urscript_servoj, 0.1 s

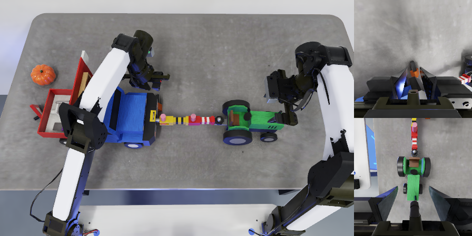R joints -5 101 97 -84 -17 -93, 333 -289 170, 1 27 -96, 100 -5 0, 80. L joints -22 147 146 -80 14 -10, 467 68 63, 0 -28 -96, -23 -93 27, 34. Camera 9 -5 835, 41 -1 -91, -1 -100 1
servoj([-0.0911, 1.7674, 1.6974, -1.4675, -0.2912, -1.6286]) # right
rq_move(23) # right
servoj([-0.3887, 2.5680, 2.5403, -1.3909, 0.2505, -0.1675]) # left
rq_move(157) # left

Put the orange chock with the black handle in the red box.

rq_move(22) # right
servoj([-0.3969, 2.6125, 2.5478, -1.3729, 0.2464, -0.1591]) # left
rq_move(159) # left
